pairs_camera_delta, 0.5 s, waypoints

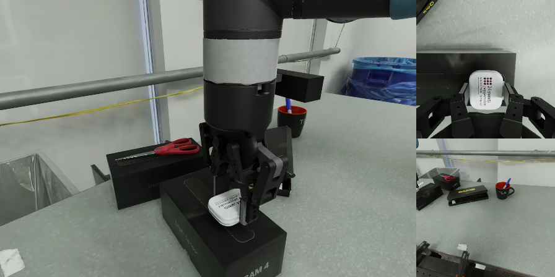R 34 78 321, 1 91 41, 52 34 -78, 48. Camera 322, -1 -91 -41

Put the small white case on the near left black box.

position x=+1 y=+20 z=+10 grip=-40
